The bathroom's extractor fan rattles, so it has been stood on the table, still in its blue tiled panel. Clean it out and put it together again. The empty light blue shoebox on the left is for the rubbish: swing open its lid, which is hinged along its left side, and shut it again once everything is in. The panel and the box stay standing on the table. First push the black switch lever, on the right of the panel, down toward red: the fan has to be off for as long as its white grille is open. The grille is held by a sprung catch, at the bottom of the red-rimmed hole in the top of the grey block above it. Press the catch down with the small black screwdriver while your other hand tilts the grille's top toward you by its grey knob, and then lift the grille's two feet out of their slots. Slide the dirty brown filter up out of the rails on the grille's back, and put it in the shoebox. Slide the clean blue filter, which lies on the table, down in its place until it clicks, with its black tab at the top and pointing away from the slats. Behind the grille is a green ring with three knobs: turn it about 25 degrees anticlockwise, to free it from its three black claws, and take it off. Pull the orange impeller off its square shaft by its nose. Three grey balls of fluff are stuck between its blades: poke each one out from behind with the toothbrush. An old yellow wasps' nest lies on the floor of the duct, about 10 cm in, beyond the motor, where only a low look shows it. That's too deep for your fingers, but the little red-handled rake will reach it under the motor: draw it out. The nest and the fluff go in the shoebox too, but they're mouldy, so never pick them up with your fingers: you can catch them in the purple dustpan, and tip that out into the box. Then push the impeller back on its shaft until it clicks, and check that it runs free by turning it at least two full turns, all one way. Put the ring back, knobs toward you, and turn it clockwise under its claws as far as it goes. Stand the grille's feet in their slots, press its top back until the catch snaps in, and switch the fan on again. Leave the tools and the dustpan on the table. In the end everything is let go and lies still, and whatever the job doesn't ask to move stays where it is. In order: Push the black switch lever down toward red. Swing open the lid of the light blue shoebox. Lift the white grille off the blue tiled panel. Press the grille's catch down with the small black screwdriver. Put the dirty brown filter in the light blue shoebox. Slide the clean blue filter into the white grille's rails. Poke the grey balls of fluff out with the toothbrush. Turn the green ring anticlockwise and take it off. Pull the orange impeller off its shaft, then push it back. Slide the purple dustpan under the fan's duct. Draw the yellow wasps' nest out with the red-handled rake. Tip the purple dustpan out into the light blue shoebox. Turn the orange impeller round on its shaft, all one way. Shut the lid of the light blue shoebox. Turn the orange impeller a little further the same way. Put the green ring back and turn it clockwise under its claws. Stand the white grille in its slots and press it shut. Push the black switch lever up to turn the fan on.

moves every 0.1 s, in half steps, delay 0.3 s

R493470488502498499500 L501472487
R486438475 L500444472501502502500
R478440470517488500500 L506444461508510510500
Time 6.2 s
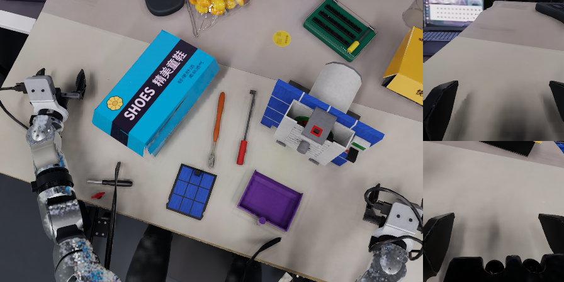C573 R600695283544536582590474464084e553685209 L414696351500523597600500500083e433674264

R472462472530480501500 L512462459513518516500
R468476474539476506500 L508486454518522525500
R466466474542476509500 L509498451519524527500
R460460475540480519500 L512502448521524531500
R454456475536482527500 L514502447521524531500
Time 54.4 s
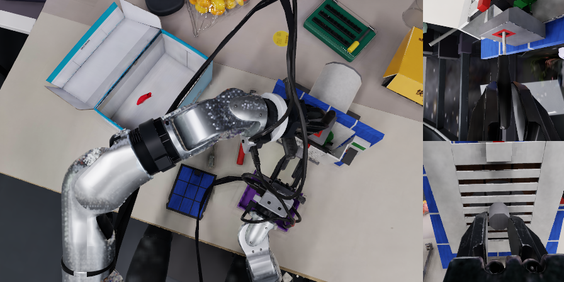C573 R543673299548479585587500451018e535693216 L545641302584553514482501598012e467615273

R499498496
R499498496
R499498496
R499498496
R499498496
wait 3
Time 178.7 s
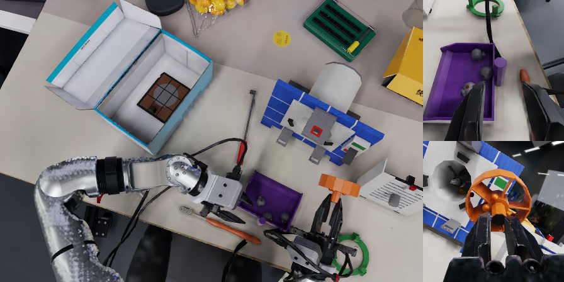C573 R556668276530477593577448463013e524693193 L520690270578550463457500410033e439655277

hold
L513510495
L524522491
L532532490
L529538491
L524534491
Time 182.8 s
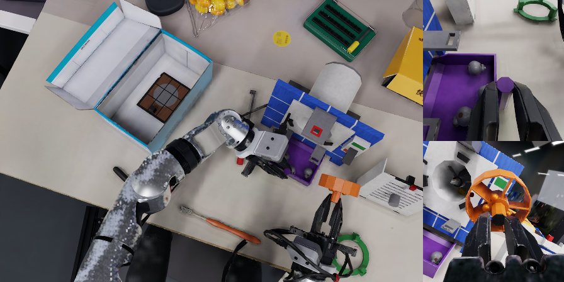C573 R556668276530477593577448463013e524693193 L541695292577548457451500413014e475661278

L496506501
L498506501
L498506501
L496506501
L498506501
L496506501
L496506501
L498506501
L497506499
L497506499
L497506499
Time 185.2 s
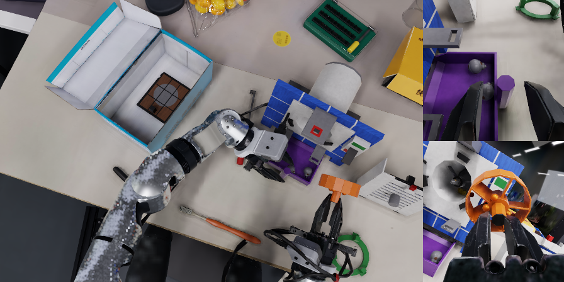C573 R556668276530477593577448463013e524693193 L541696292577549458452500412037e475661278

L489492504
L478478511
L473466513
L476458509
L486470503
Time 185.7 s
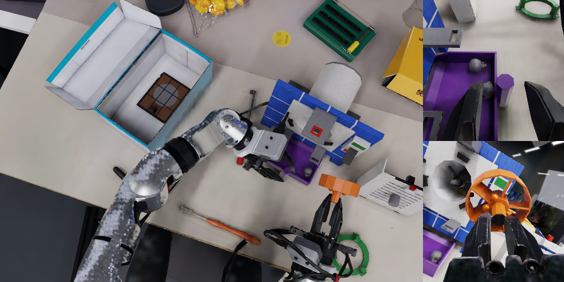C573 R556668276530477593577448463013e524693193 L540695293576550459452501412037e473660279

L496482500
L497492499499488498500
L493494505499472498500
L489496504499462498500
L495498498497460499500
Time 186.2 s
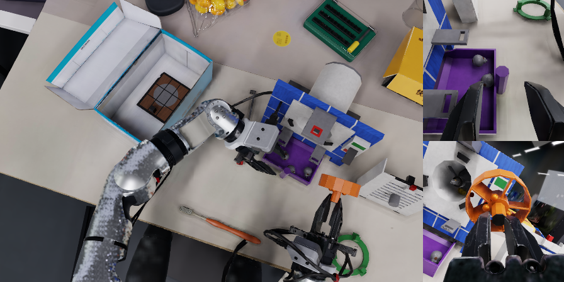C573 R556668276530477593577448463013e524693193 L536690295576550460453500412037e467657281

L494496500499458496500
L493496503499458496500
L491496504500458496500
L491494505500456496500
L489494504500456496500
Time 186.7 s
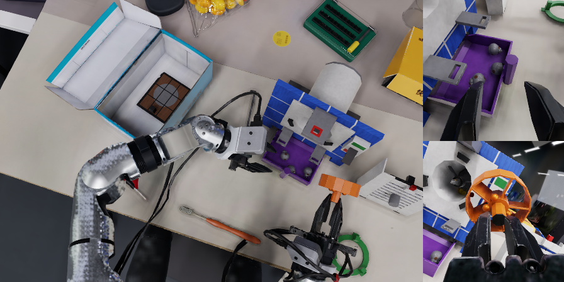C573 R556668276530477593577448463013e524693193 L532691297585550484481500402037e454658281

L488494507500456496500
L486496508501456497500
L486496508501456497500
L484496508501456497500
L482496509501456497500
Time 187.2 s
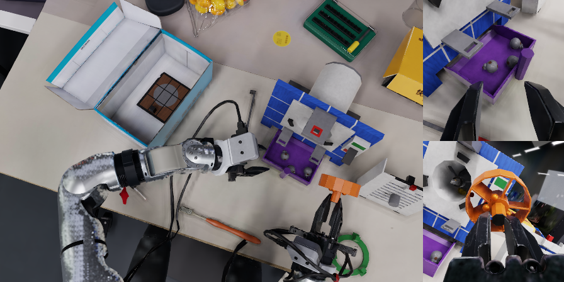C573 R556668276530477593577448463013e524693193 L529692299586549513515501401037e447660279

L482496509501456497500e501534485
L485498506500458496500e507538484
L484496508500456496500
L482494514503456497500
L482496509501456497500
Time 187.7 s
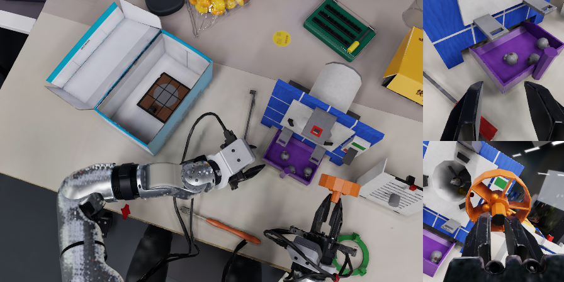C573 R556668276530477593577448463013e524693193 L526693301577549541547501412037e445665276

L480498508501456497500
L480498508501456497500
L478498509501456497500
L485498506501470497500
L485498506501472497500
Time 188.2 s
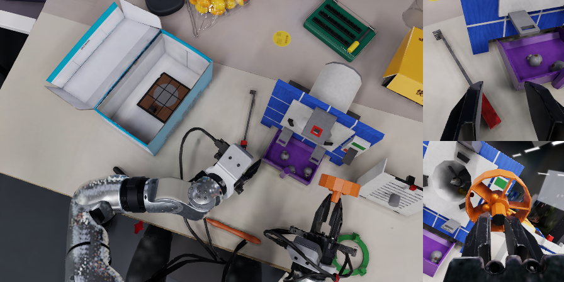C573 R556668276530477593577448463013e524693193 L522693303560548564573501432037e449672274

L483500507502468499500
L485500506502472499500
L481502507502470499500
L480502508502466499500
L487502505502472499500
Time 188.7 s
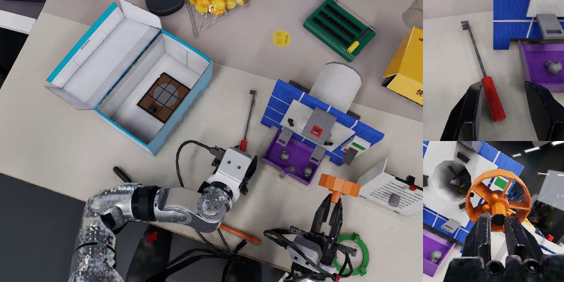C573 R556668276530477593577448463013e524693193 L519693304543548577587499452037e454677271

L491500504502484499500e514516486
L493500503503494501500e505512490
hold
hold
hold
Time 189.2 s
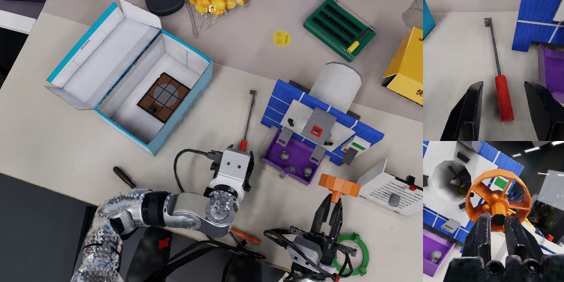C573 R556668276530477593577448463013e524693193 L516694305528548583595499468037e458679269

hold
hold
hold
hold
hold
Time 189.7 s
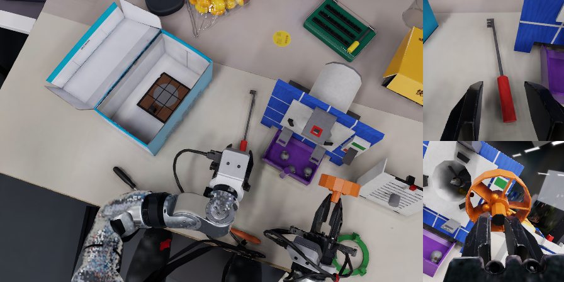C573 R556668276530477593577448463013e524693193 L516694306528547584595500469037e458680268

hold
L502518506
L505534513
L505544519
L504544520
L503540518
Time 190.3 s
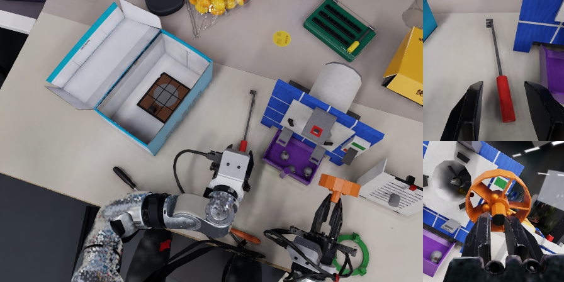C573 R556668276530477593577448463013e524693193 L516695306528547584595500468037e458681268

L504534516
L502522510
L500510506
L499504503500498500462
L499502503500498500462
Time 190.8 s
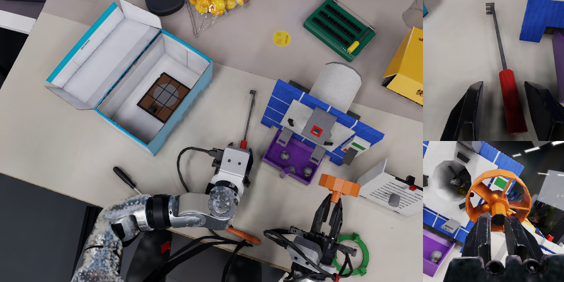C573 R556668276530477593577448463013e524693193 L517703309528547584595500469037e458682266

L499502503500498500476
L499502503501500502487
L499502503501500502487
L498500501500500500487
L498468501
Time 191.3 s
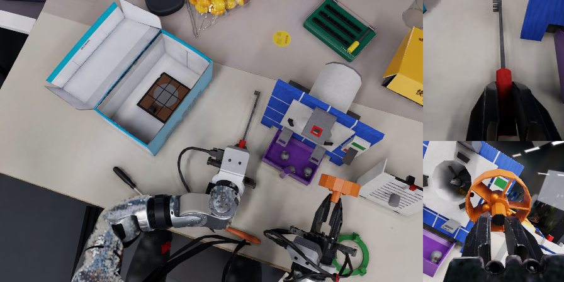C573 R556668276530477593577448463013e524693193 L517704310527547584595500469013e458682266

L499434498
L484434476497496486490
L467456455492490473490e473524470
L462480435488492464490e459542443
L466480434492492458490
L482480453498498468490
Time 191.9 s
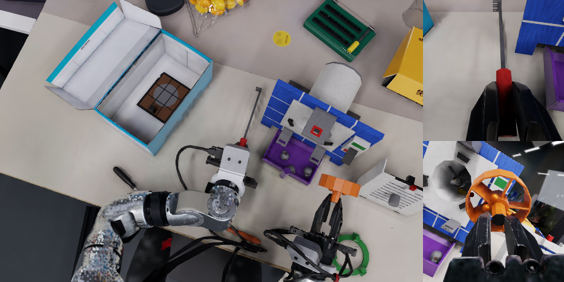C573 R556668276530477593577448463013e524693193 L516696307528547584595496470013e457681267

L487480460500502468490
L489484455497510465490
L488486453495516459490
L496476461497520458490
L506472472499524460490
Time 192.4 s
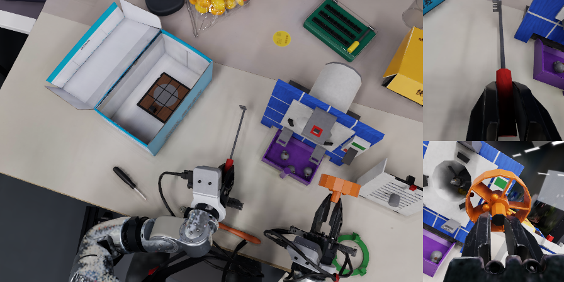C573 R556668276530477593577448463013e524693193 L509694295536545582592471475013e448688256

L509470479499526460490
L515472483498530462490
L519472484497532465490
L526474484497532465490
L528478483496534467490
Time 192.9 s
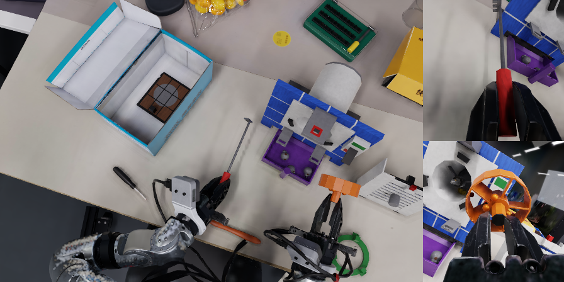C573 R556668276530477593577448463013e524693193 L508691288560533573576447462013e436686248

L530486482495534472490
L531490481496534474490
L522496489497522482490
L520502496498516488490
L520502501496512491490
